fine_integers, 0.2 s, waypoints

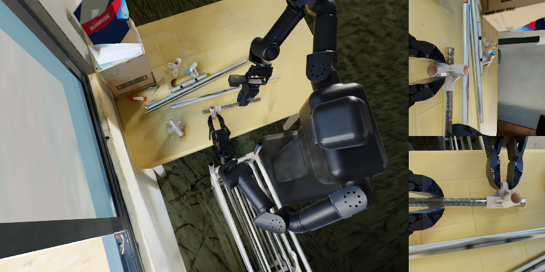R 260 -302 30, 30 22 -93, 5 -98 -22, 21. L 404 -250 21, 5 -95 -31, -100 -6 2, 27. Camera 525 188 1382, -4 -25 -97, -98 17 0
25959,-30219,2958,-28836,-183,-4483,2066,40366,-24960,2125,14954,-13796,10639,2676

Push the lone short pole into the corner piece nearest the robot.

26634,-30416,3151,-28880,-145,-4715,0,40364,-24972,2076,14969,-13782,10637,0
